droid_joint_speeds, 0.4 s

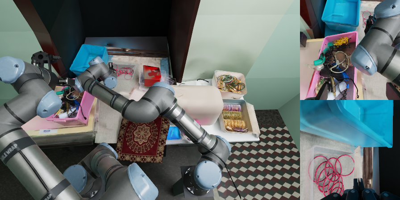R joints -37 -153 -31 -216 -54 122, 755 221 120, 84 15 -52, 52 -1 85, 4. L joints -45 -52 -110 -86 69 42, 373 356 427, 50 0 -87, -1 -100 0, 87. Camera -115 -22 1050, 53 -3 -84, -3 -100 1

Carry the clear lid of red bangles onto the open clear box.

[0.00, 0.00, 0.00, 0.01, 0.00, 0.00, 1.00, 0.00, 0.00, 0.00, 0.00, 0.00, 0.00, 0.00]
